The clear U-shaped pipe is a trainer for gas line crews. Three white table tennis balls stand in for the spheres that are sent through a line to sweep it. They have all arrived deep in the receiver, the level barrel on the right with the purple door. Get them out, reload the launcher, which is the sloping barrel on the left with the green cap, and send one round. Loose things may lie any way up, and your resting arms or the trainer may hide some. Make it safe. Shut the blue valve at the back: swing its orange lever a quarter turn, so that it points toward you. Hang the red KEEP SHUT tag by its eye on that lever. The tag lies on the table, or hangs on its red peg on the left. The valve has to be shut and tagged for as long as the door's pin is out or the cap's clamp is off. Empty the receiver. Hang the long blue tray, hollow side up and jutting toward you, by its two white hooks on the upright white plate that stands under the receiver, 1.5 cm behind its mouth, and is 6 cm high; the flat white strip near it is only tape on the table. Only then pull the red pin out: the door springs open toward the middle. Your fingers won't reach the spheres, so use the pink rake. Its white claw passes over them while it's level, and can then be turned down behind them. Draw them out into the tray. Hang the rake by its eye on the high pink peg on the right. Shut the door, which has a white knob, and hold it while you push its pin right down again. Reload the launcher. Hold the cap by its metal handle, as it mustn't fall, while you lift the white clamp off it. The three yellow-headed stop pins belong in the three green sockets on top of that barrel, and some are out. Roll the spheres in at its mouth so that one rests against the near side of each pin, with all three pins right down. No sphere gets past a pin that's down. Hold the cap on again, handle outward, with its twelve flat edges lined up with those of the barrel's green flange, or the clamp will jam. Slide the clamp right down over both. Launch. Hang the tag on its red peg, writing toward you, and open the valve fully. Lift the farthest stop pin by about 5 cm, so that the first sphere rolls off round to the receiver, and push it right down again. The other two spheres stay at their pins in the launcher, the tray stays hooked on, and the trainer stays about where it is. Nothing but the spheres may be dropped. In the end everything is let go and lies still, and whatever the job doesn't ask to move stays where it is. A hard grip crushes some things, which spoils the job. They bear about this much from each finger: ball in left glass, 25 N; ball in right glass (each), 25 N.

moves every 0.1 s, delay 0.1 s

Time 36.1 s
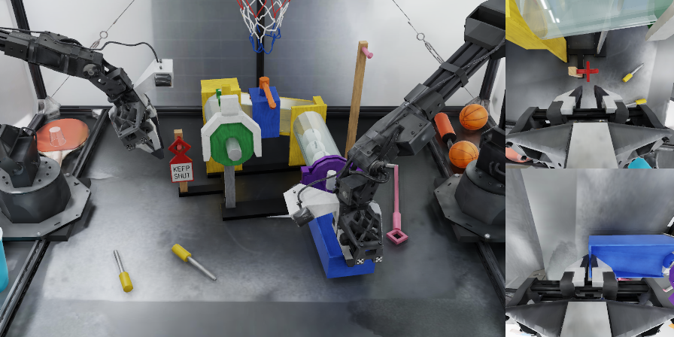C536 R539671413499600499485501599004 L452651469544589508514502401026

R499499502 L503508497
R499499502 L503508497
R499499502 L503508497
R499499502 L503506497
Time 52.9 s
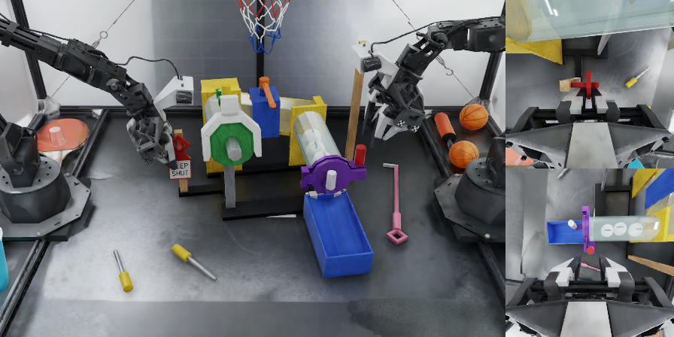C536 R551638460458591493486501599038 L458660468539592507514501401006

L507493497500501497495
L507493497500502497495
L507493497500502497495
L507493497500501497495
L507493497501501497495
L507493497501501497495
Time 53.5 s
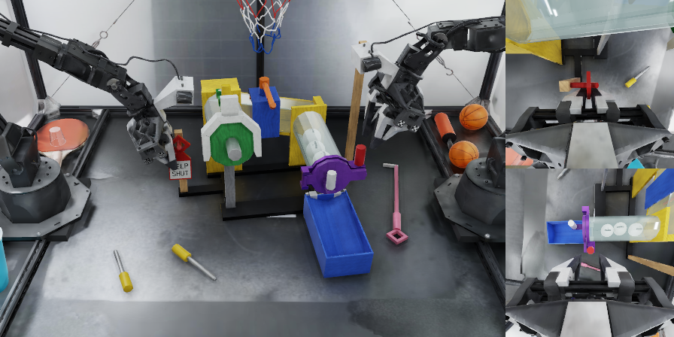C536 R551638460458591493486501599038 L458660468539592507514501401006

L507493497500502497495
L507493497500502497495
L507493497500501497495
L507493497500501497495
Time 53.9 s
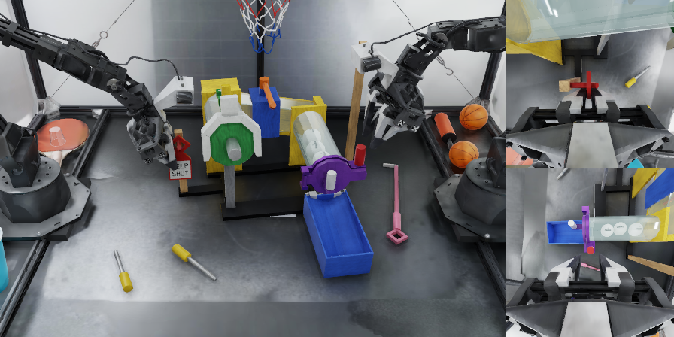C536 R551638460458591493486501599038 L458660468539592507514501401006

L507493498500501497495
L507493493500501497495
L508492489500501497495
L509492486500502497495
L509491486501503497495
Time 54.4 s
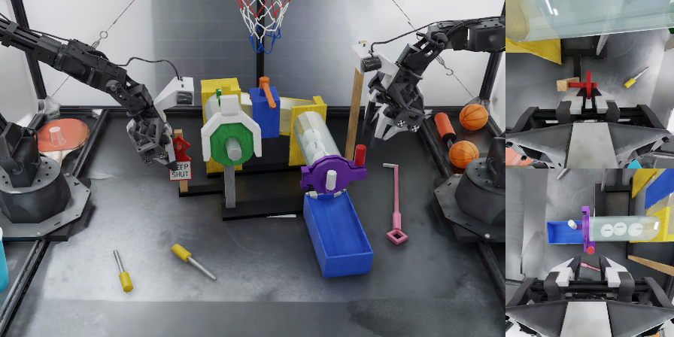C536 R551638460458591493486501599038 L458659466539592507515501401006

L508492488501502497495
L508491489501502497495
L508491489500502497495
L509490488500502497495
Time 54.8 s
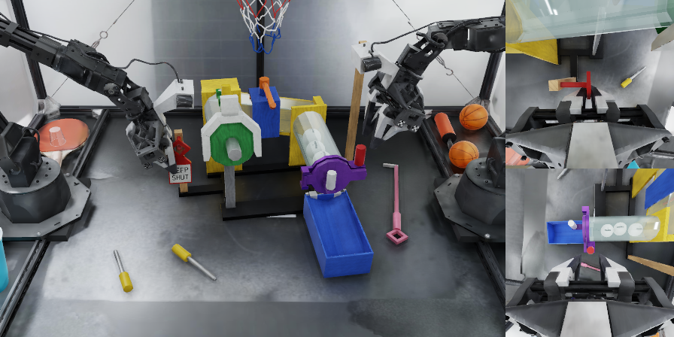C536 R551638460458591493486501599038 L459659464539592507515502401006

L508490488500502497495
L508491490500502497495
L508492493500502497495
L507492496500501497495
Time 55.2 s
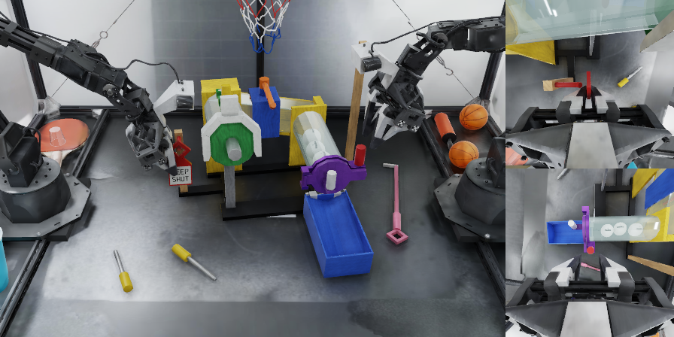C536 R551638460458591493486501599038 L459658462539592507514502401006

L507493496500501497495
L507493496500502497495
L507493496500502497495
L507493496500502497495
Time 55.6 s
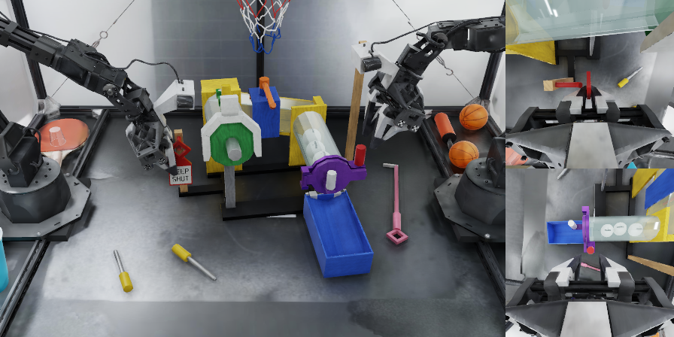C536 R551638460458591493486501599038 L459658462539592507515502401006

L507492496500502496495
L507493496500502497495
L507493496500502497495
L507493496500502497495
L507493496500502497495
L507493496500502497495
L507493496500502497495
L506482492500502497495
L505473488
L503457488499500499495
L502446490499498501495
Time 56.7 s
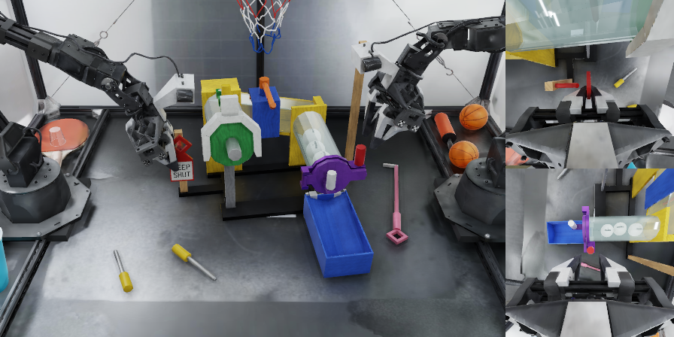C536 R551638460458591493486501599038 L460651459540592507513502401006

L504437493498497502495
L505432494497498502495
L509431496497498502495
L513432497497497503495
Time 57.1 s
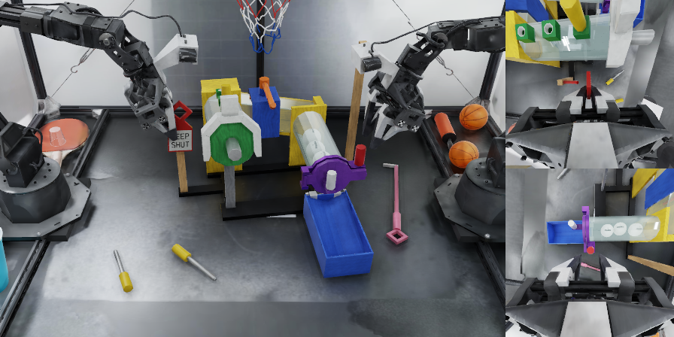C536 R551638460458591493486501599038 L462628457536593506517499401006

L520435501496497504495
L525438503496497505495
L535444509495497505495
L541449511494497505495
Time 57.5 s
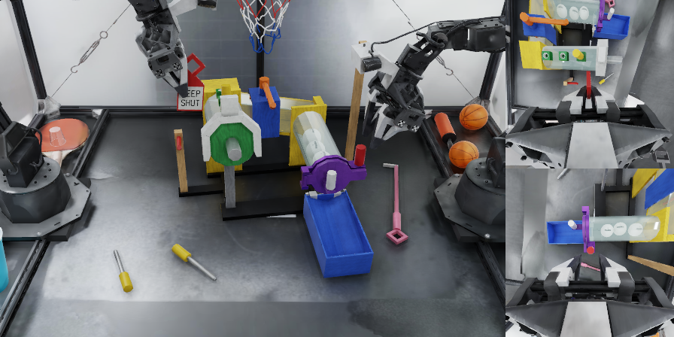C536 R551638460458591493486501599038 L471607457530595502520496402006

L542468514494498505495
L540483514494498504495
L539491514494499503495
L525494510496499502495
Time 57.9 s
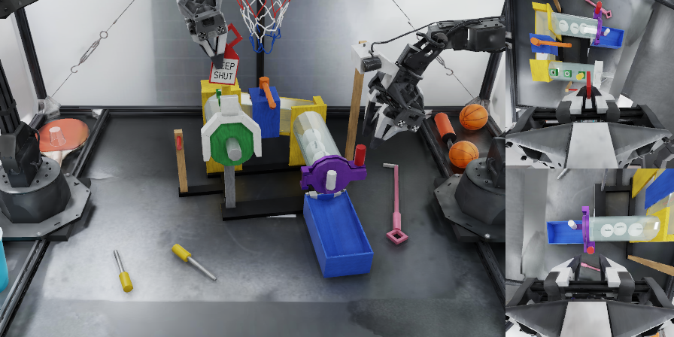C536 R551638460458591493486501599038 L485600460523597497522491403006

L521504509496500501495
L522514509495500501495
L525520511494500501495
L518513510496500500495
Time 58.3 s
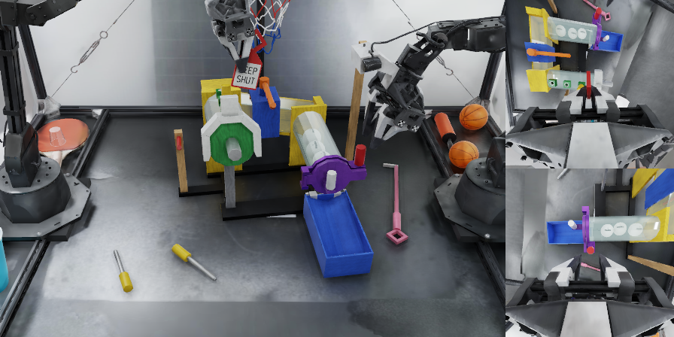C536 R551638460458591493486501599038 L495606463518598490522486404006

L513515508497500499495
L511522506497500499495
L512531507496500500495
L507524506497500501495
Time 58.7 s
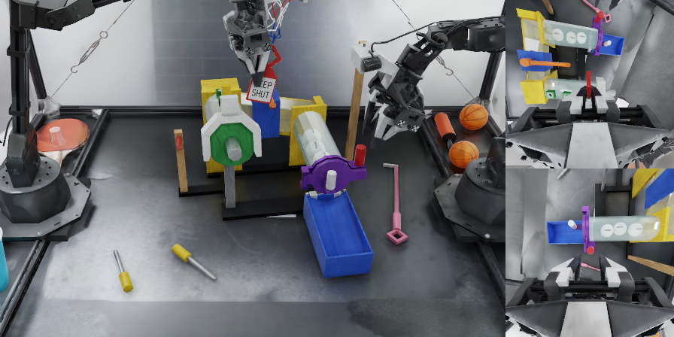C536 R551638460458591493486501599038 L501615465518597486522483404006

L503525506497500501495
L501527505497501500495
L501530504497501500495
L500526505
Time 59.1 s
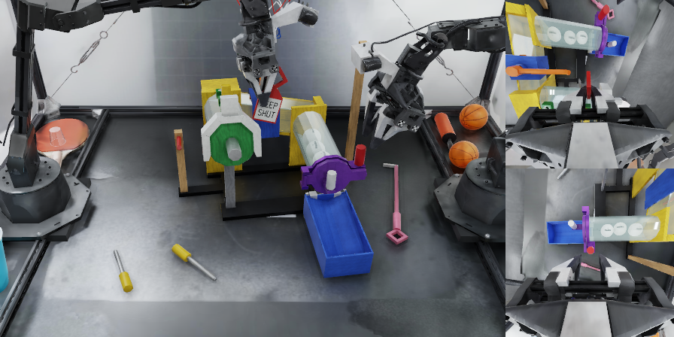C536 R551638460458591493486501599038 L503624466516597484521480404006

L499515503
L498511503498499500495
L497510503
L497510505
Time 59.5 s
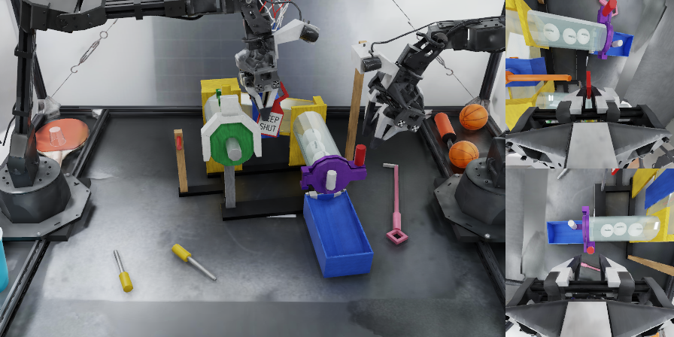C536 R551638460458591493486501599038 L503631467515597482521479404006

L497508505
L497506503
L497505503
L497505503
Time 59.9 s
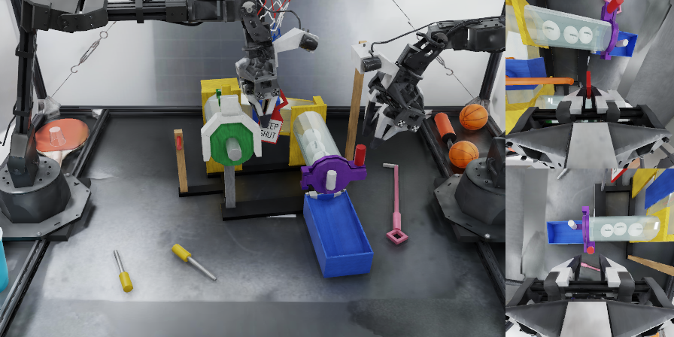C536 R551638460458591493486501599038 L503636467515597482521479405006

L497505503
L497503503
L498500502
L497498502
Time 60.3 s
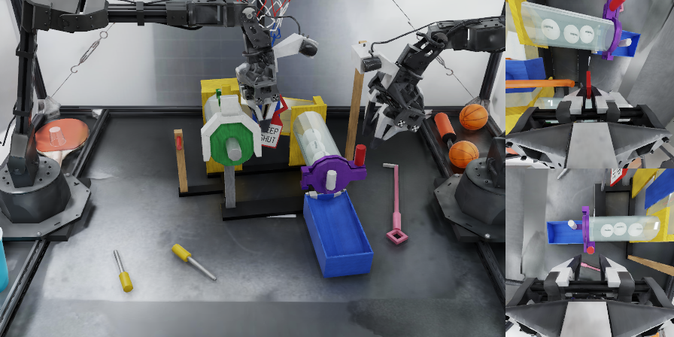C536 R551638460458591493486501599038 L503638468515597482521479405006

L497497502
L497497502
L497496502
L497496502
L497496502
L497496502
L497496502
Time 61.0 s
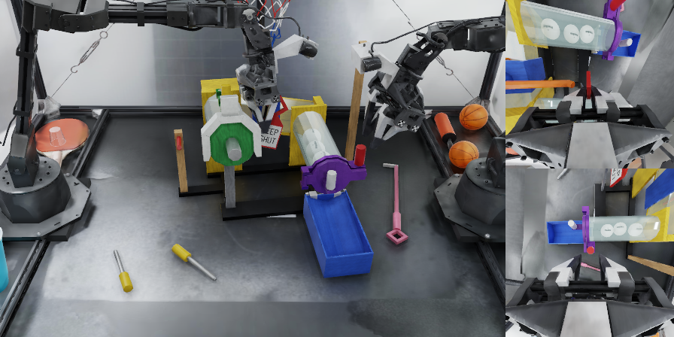C536 R551638460458591493486501599038 L503638468515597481521479405006

L498495502
L499494501
L499494500
L499494500
